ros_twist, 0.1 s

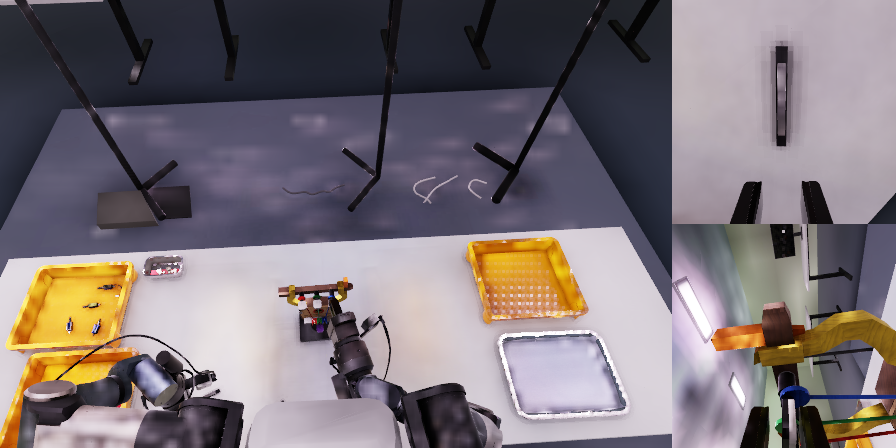R 349 -31 290, 96 27 4, 0 14 -99, 17. L 169 417 75, 0 -1 -100, -92 -39 0, 21. Camera -98 -22 1317, 57 -2 -82, -5 -100 -1

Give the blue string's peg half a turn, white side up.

right_twist: {linear: {x: 0.002, y: 0.005, z: 0.005}, angular: {x: 0.06, y: 0.07, z: -0.45}}
right_gripper: {position: 0.016}
left_twist: {linear: {x: 0.000, y: 0.000, z: 0.000}, angular: {x: 0.00, y: 0.00, z: 0.00}}
left_gripper: {position: 0.022}
